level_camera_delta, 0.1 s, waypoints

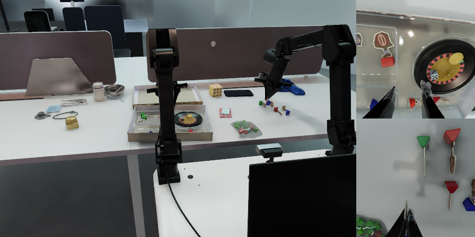R 412 479 1066, -18 98 1, 98 18 3, 4. L -35 472 982, 13 99 -4, 98 -12 13, 34. Camera 559, 0 48 88, 100 0 0

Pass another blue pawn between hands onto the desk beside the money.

R508505497498496494496 L488504500500499501501
